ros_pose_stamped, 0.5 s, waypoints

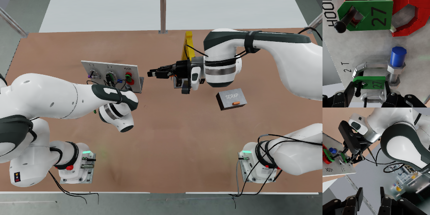R 324 67 378, 6 97 -24, -73 20 65, 34. L 421 334 176, 90 40 -17, -20 2 -98, 55. Camera -53 19 935, 36 1 -93, -1 -100 -1
right_pose: {position: {x: 0.3237, y: 0.0668, z: 0.3784}, orientation: {x: -0.300, y: 0.728, z: 0.556, w: 0.268}}
right_gripper: {position: 0.0342}
left_pose: {position: {x: 0.4215, y: 0.3336, z: 0.1755}, orientation: {x: -0.622, y: 0.447, z: -0.323, w: 0.556}}
left_gripper: {position: 0.0548}

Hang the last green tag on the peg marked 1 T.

right_pose: {position: {x: 0.3236, y: 0.0668, z: 0.3783}, orientation: {x: -0.300, y: 0.728, z: 0.556, w: 0.268}}
right_gripper: {position: 0.0343}
left_pose: {position: {x: 0.4205, y: 0.3339, z: 0.1739}, orientation: {x: -0.622, y: 0.448, z: -0.324, w: 0.554}}
left_gripper: {position: 0.0659}
